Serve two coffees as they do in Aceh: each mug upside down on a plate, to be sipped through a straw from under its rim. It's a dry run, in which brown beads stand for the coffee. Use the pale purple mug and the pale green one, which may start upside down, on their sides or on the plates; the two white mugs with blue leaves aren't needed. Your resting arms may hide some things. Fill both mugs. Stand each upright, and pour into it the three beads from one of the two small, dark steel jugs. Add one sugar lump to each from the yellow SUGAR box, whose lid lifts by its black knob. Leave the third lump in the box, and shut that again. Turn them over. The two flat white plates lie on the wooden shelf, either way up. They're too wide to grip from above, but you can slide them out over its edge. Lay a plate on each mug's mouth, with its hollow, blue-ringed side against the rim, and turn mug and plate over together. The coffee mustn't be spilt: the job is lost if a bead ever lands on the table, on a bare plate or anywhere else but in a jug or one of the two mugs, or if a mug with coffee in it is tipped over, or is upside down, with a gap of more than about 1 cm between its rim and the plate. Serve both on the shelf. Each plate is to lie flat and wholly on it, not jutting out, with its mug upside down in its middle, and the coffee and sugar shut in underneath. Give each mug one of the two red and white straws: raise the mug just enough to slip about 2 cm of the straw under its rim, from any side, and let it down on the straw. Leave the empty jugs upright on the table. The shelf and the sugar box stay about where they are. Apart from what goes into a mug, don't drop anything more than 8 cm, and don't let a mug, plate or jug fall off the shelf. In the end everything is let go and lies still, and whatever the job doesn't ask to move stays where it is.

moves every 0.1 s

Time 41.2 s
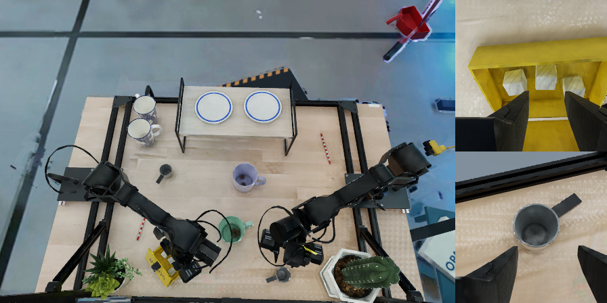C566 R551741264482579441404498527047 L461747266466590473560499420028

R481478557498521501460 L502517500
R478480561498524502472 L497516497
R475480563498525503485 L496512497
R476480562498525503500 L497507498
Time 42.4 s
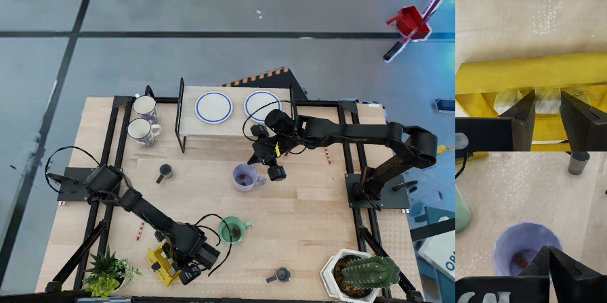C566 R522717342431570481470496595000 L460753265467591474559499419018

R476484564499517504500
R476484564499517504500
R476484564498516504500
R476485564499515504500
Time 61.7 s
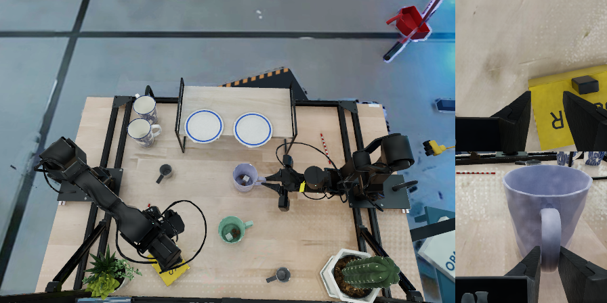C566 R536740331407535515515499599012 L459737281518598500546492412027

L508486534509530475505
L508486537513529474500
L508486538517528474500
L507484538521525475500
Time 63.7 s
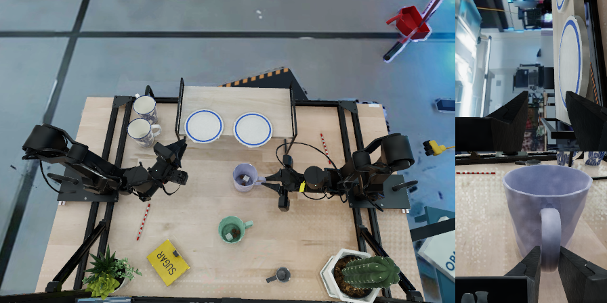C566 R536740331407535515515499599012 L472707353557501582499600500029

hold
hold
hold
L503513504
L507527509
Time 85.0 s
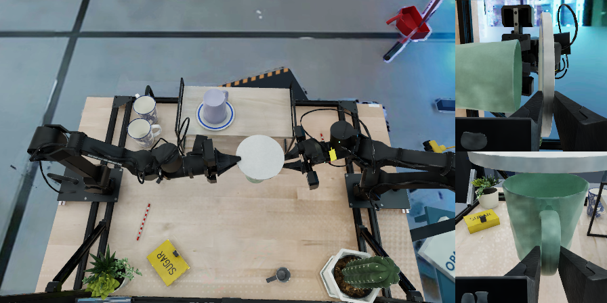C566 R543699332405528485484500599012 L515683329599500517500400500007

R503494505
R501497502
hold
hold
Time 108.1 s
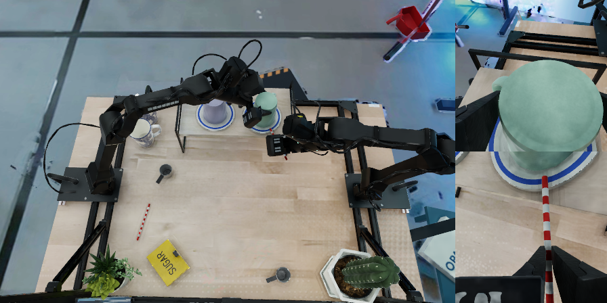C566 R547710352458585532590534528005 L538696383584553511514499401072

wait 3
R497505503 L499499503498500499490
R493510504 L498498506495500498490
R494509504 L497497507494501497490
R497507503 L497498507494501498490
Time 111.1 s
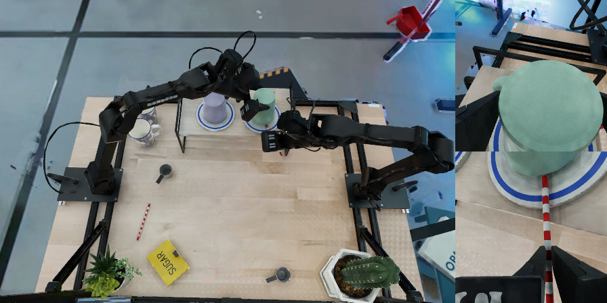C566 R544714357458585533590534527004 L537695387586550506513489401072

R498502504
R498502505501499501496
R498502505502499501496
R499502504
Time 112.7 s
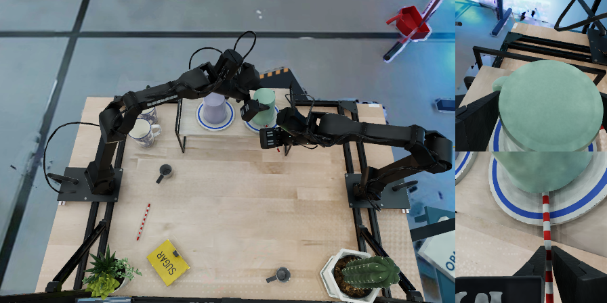C566 R543715361457583536589534529004 L537695386586550506513490401072

R500500500501500500514
R500500500501500500514 L500500500
R500500500500500500511 L500500500500500500514
L500500500500500500508
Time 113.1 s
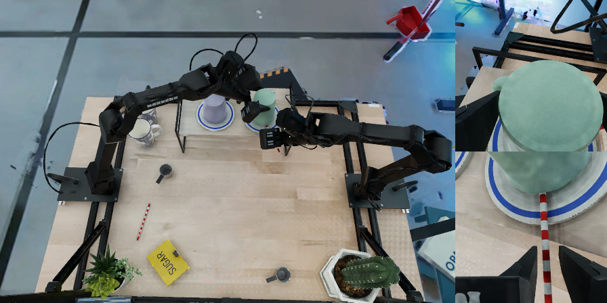C566 R543715361457583536590533529017 L537696386586551507514492401075

L500500500500500500507
hold
hold
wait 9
L486491497501501501500
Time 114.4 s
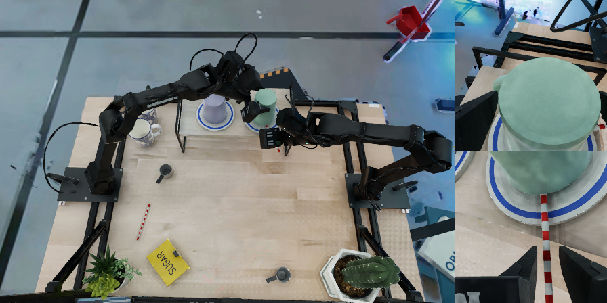C566 R543715361457583536590534529017 L536695386586551507513492401078

L471482494501502502500
L461487480506510508500
L458497468511518514500
L456508455514527518500
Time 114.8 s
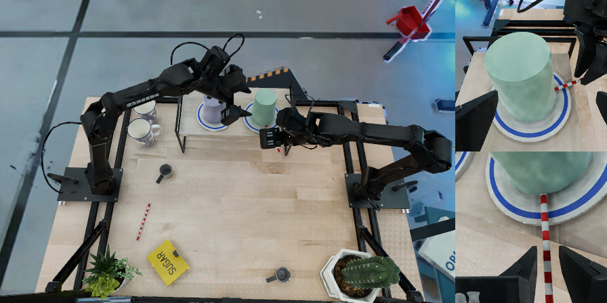C566 R543715361457583536590534529017 L521691377579562498496502400078

L454512450514531519500
R502486495501498500500 L453517448513534518460
R505471491502496500500 L453519449511536517460
R487462496507487502540 L452521451508538514460
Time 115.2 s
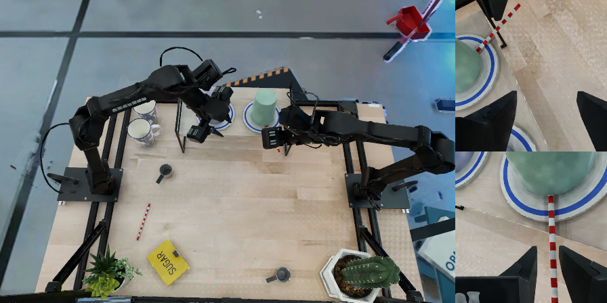C566 R543708359455582536588533534023 L502697356555580475447510416041

R467462503512480503540 L452523452506539512475
R452462511517475504540 L452525454503540509487
R446462514518473504531 L452527454501540508500
R445465520521474504519 L452530456497540506500
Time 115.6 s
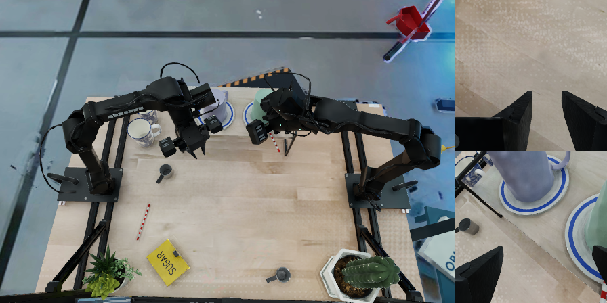C566 R524693364439571534568526568075 L482706337524586454409503458023

R445466523523476505508 L452531458495540504500
R452476532524480504500 L452533460492538503500
R459484539525483504500 L452535462490537502500
R475495532518489503500 L454538464491527501500
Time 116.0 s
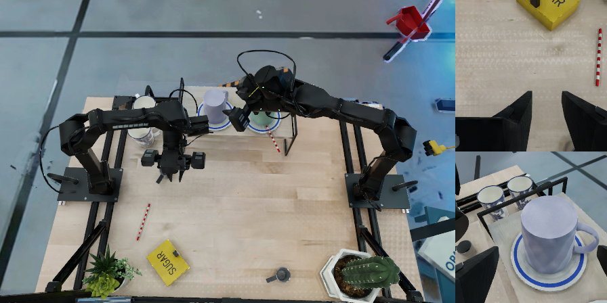C566 R506685378426557536546504589079 L462719321493579439400498509023

R488501521511494501500 L454540466493518500500
R496502509504498500500 L456542468497508500500
R498501503 L457544469
L458545471
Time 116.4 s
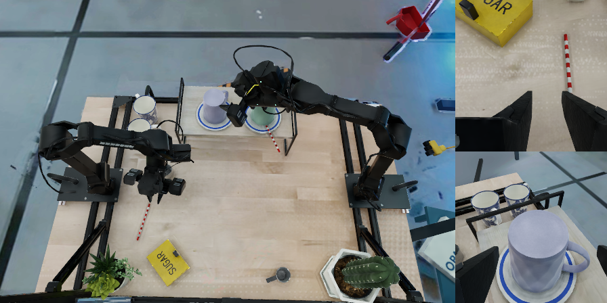C566 R504686381424554537542498591079 L445734309486577437402499521023

L459545473
L469536480499500500500
L477526486
L491512494
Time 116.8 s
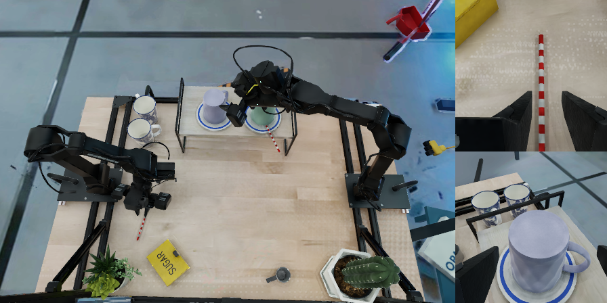C566 R504686381424554537542498591079 L432749300486576437402499520023

L497504497
hold
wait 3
L501501500
L501503499
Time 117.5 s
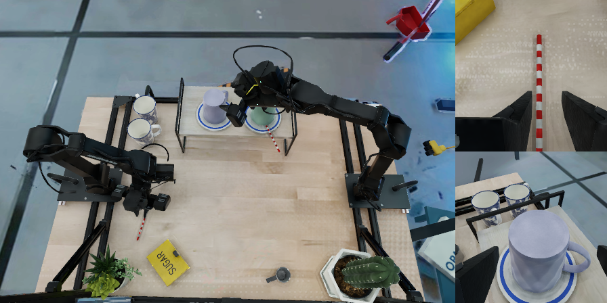C566 R504686381424554536542498591079 L431749300486576437402499520023

L502505498
L501504498
L501504498
L501505498
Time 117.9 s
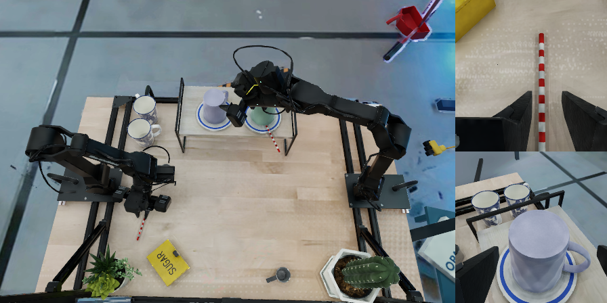C566 R504686381424554536542498591079 L432751299486576437402499520023

L501505498
L501504498
L501504499
L501505500
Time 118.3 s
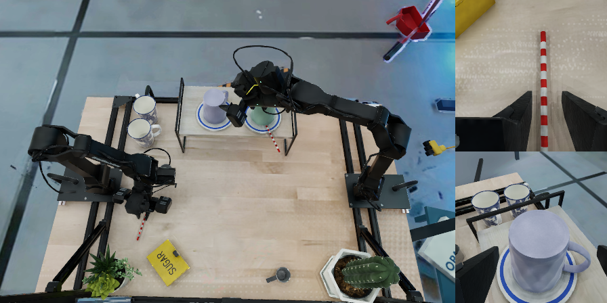C566 R504686381424554536542498591079 L432752299486576437402499520023

L500505500
L500504500
L500504500
L500505500
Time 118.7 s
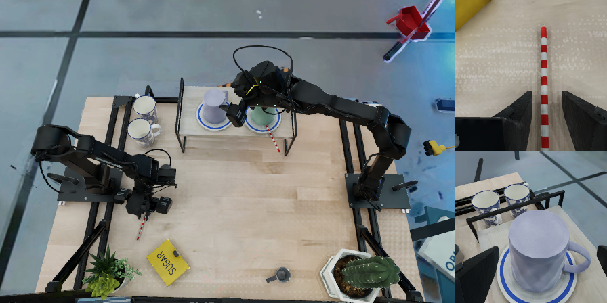C566 R504686381424554536542498591079 L432754299486576437402499520023

L500504500
L500504500
L500504500
L500504500
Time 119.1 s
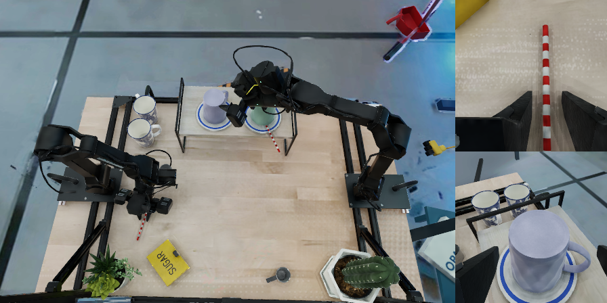C566 R504686381424554536542498591079 L432755298487575436402499520023

L499505500
L500500500500500500500
L500500500
L507501501502501497500
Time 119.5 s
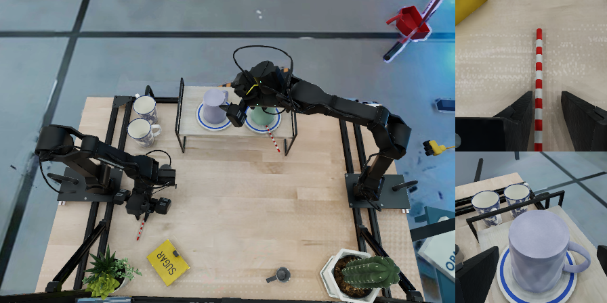C566 R504686381424554536542498591079 L430755298484574434402496519022

L504500501
L512498502502500495500
L508498501501500496500
L512496502501499495500
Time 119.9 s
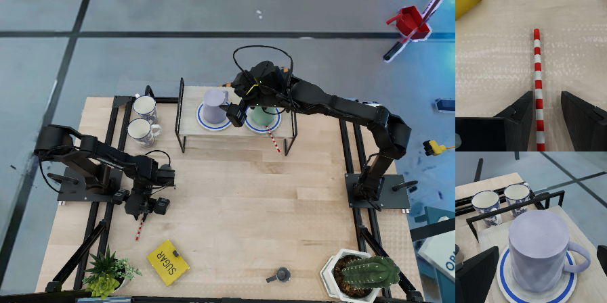C566 R504686381424554536542498591079 L431755298485575436402498520022

L509497501501499497500
L501499500500500500478
L499500500500500500478
L500500500500500500489
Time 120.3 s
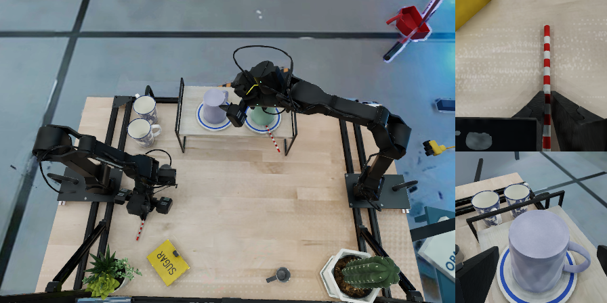C566 R504686381424554536542498591079 L432755298487576436402499520004

hold
hold
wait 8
L500500500500500500514
L500500500500500500507
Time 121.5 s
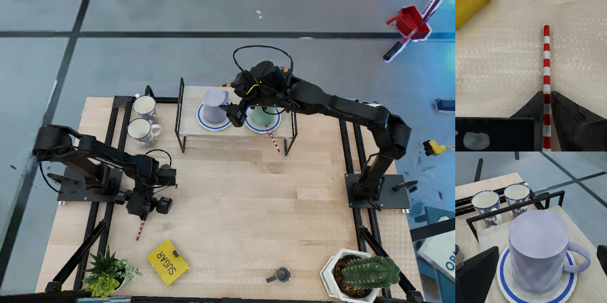C566 R504686381424554536542498591079 L432755298487576436402499520009

L500502500
L500503500
L500503500
L500504500
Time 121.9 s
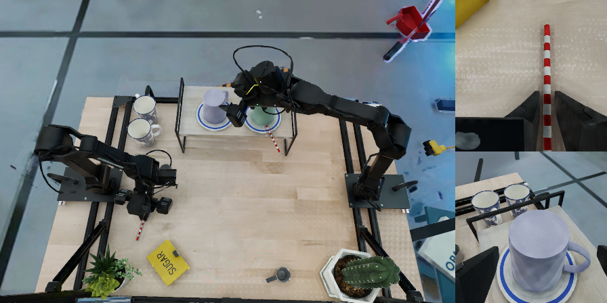C566 R504686381424554536542498591079 L432755298487575436402499519011

L500500500
L500500500
hold
hold
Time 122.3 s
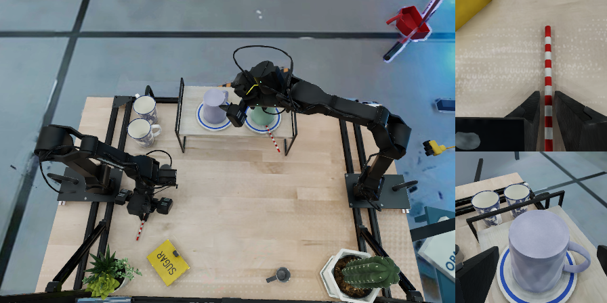C566 R504686381424554536542498591079 L432755298487575436402499519011

L500501501500500500489
L500501501500500500489
hold
hold
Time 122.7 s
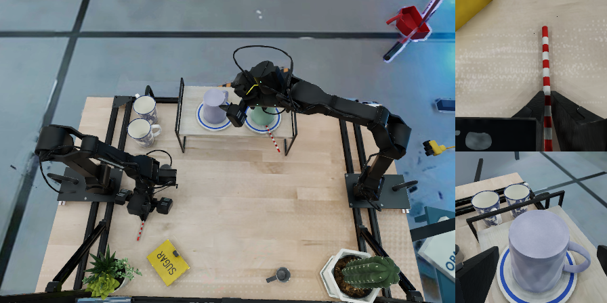C566 R504686381424554536542498591079 L432755298486575435402499519005

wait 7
R493509503500486498500 L502488504503496502496
R486516507501472497500 L505476507506492503496
R482519508501476497500 L513470517511481507496
R480516504500488498500 L519469524515472510496
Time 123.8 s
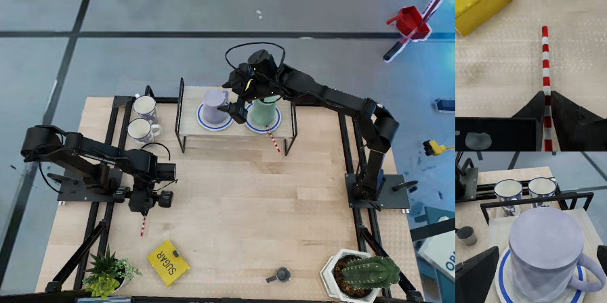C566 R499691384419556515517498599079 L435748301490580440401494508005

R481513502500497500500 L524470529517465510496
R483511503 L524471530517464510496
R489508502 L524471531515462508496
R494504502 L525471532514461506496
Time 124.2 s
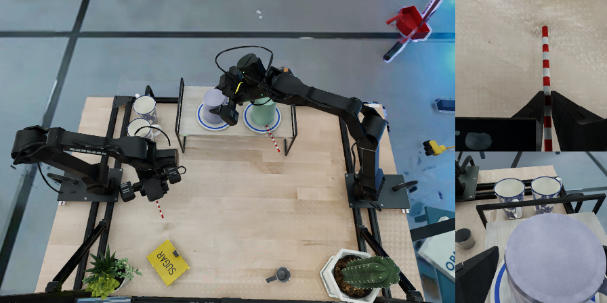C566 R493696384418556513515498599079 L447735315506593463414485450005

R498501501500500500460 L523472532513460503496
R499501501500500499460 L523472532512459502496
R500500501500500500460 L523473532510459499496
R500500500500500500460 L523474532509459497496
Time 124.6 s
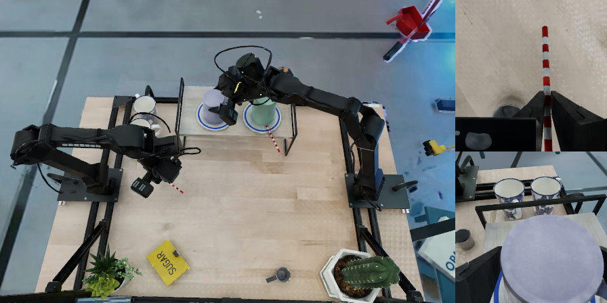C566 R492696384419557513515498599072 L457724328519597487455497411005

R501501501500500500460 L522475532508460495496
L521476533507459493496
L520477534505459491496
L520479534504460489496
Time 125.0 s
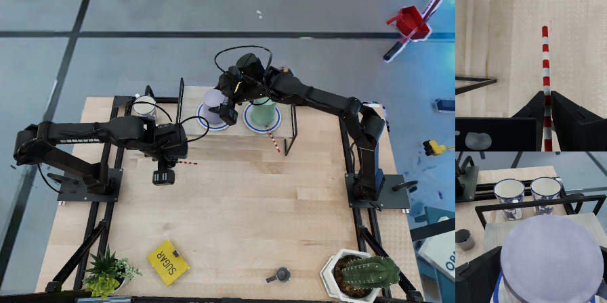C566 R492696384418556513515498599072 L464716339529595508504507400005

L519482535504461487496
L518484536503460486496
L515490536502462485496
L512494535502464485496
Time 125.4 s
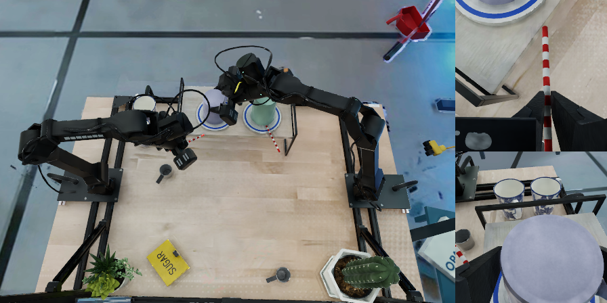C566 R492696385418556513515498599072 L472710355536587533561505421005

L507500525501475489496
L503501515501484493496
L501501507501494497496
L500500503
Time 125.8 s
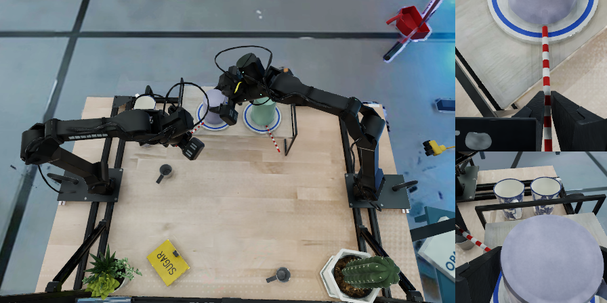C566 R492696385418556513515498599072 L474710361536583542576500435005

hold
hold
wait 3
R501499502498500502490 L502506502499500500496
R503497504495500503490 L504511505
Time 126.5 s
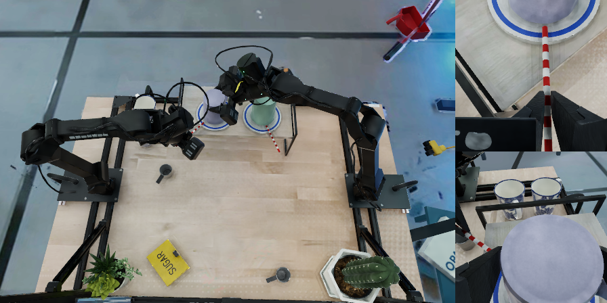C566 R492696385418556512514500599072 L474712362536584542576500435005

R504497505494500504490 L503510504
R504497506495500505490 L502506502
R503499504497499503490 L501503501
R502499503498500502490 L501502500
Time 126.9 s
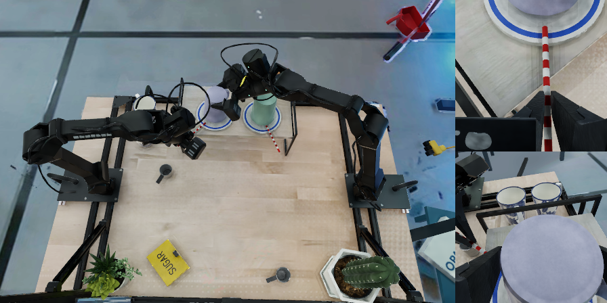C566 R494695387415552509514507599072 L475714362536583542576500435005

hold
hold
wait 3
L501501502
L502501503
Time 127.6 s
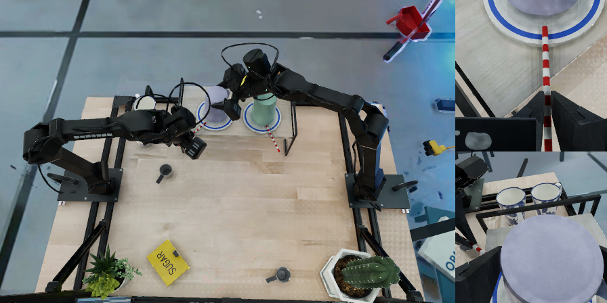C566 R494695387415552509515507599072 L475714363536583542576500435005

L503501504
L503501504
L503500503
L503501503
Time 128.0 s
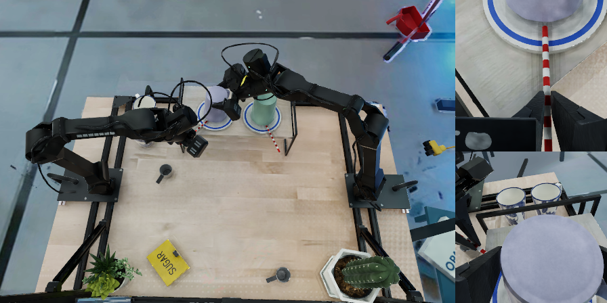C566 R494695387415551509515507599072 L476714364536583542576500435005

L503501503
L503501504
L503501504
L503501503501499499496
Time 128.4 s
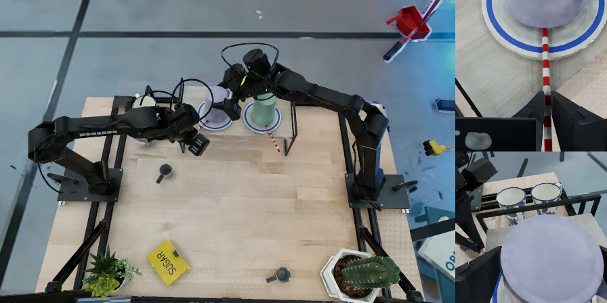C566 R494695387415551509515507599072 L477714366536583542576500435005

L503501504
L503502504501500499496
L503501504
L503501504501500499496
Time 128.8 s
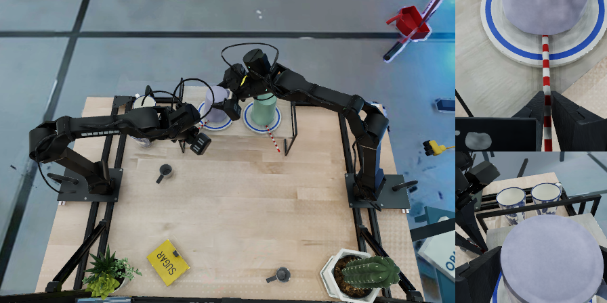C566 R494695387415551509515507599072 L479715367538582543576499435005

L503501503
L503502503501500499496
L502501503
L501501502
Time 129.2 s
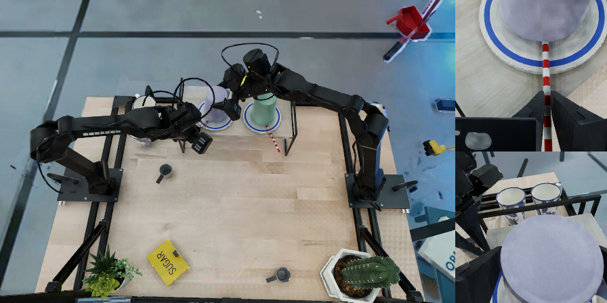C566 R494695387415551509515507599072 L480715368539581544576499435005

hold
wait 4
R499501499501500499490
R499501498502499498490
R499500499 L501500500500500500514
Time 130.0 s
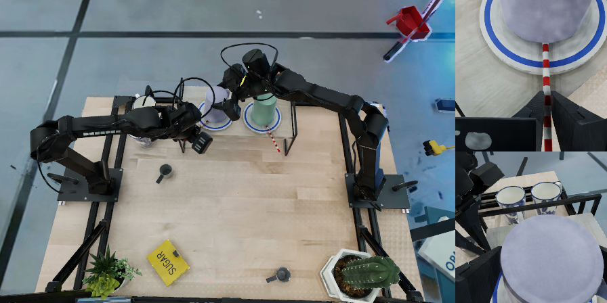C566 R494695387415553509514506599072 L480715368539581544576499435005

L501500500500500500514
R499500500500500500514 L500500500500500500511
R499500500500500500508
R500499500500501500507
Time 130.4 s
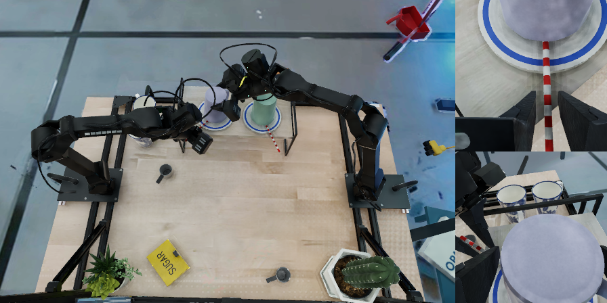C566 R494695387416553509514506599078 L480716368538582543576499435017

hold
hold
hold
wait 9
R515491497 L493487490500503499500
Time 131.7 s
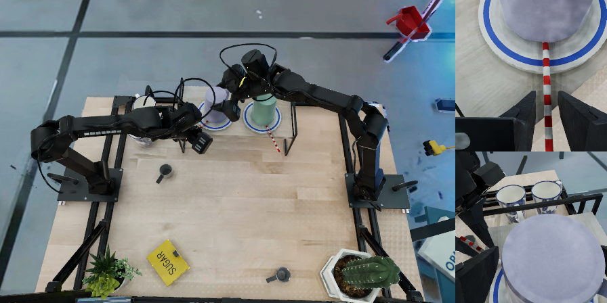C566 R494695386416553509515506599078 L480716368538582544576499435017

R529482494 L485473480501505498500
R540480483501499499500 L478467465502516494540
R544485471 L475469456503525491540
R547493460501498498500 L473471449506533488540
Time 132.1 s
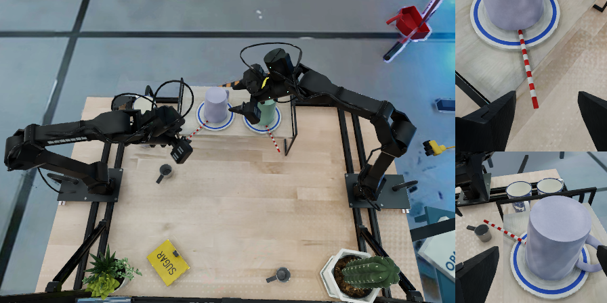C566 R510687378416554509514505599078 L471702354556575534557495418055

R549496455501498498500 L473471447508536485530
R550498454502498498500 L475473451510534485518
R550499454502498498500 L477475456510531486507
R550502454 L485484471506520491500
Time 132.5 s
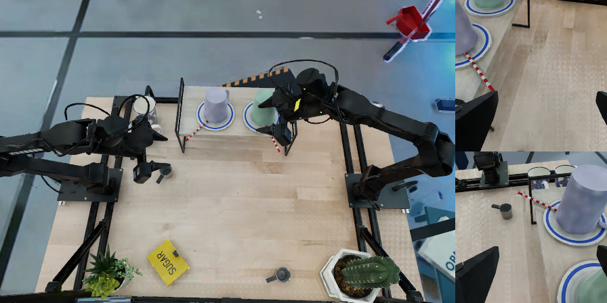C566 R530685360417555508511502599079 L462691336580559511514499401078

R550504453501499498500 L492492485503510495500
R550506454501499498500 L497498495501503498500
R550508455501498498500
R548510456
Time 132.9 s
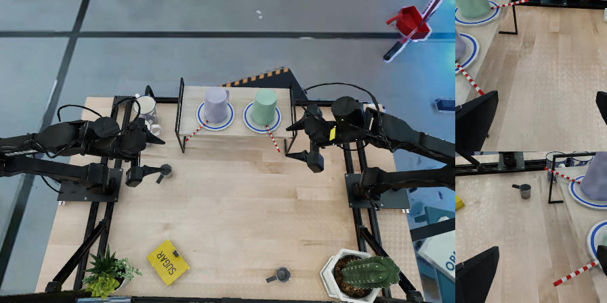C566 R550687341418557507509500600079 L461690333582556507509499400078

R546511458501499498500
R533508471
R521506483
R509503493
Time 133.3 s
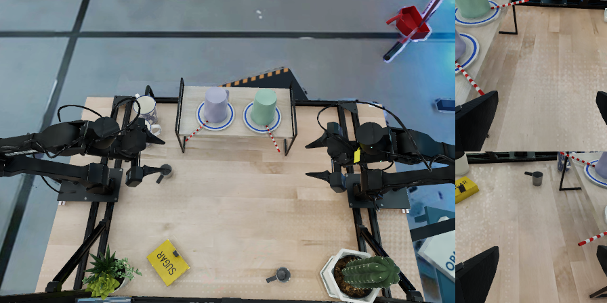C566 R562689330419558507508499600079 L461690333582556507509499400078

R503501497
hold
hold
hold
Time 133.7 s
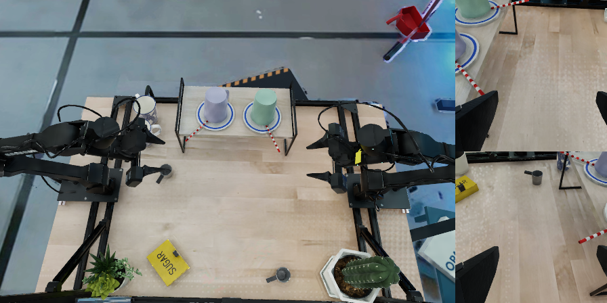C566 R563690330419558508508499600079 L461690333582556507509499400078

hold
hold
hold
hold
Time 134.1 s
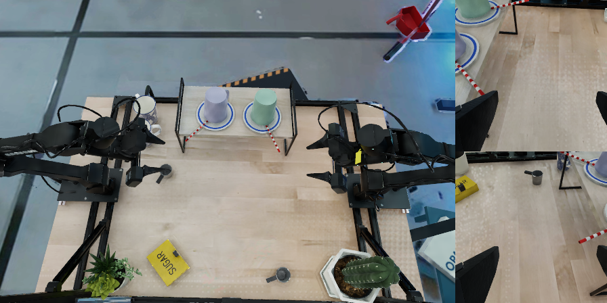C566 R563690330419558508508499600079 L461690333582556507509499400078

hold
hold
hold
hold
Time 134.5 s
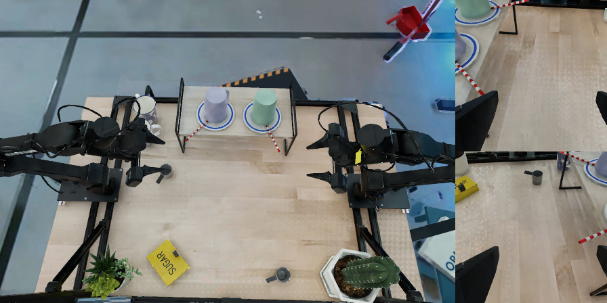C566 R563690330419558508508499600079 L461690333582556507509499400078

hold
hold
hold
hold
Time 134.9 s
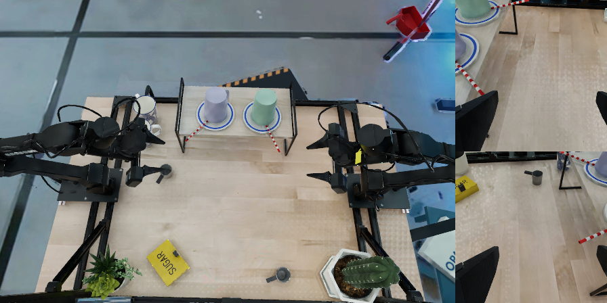C566 R563690330419558508508499600079 L461690333582556507509499400078

done
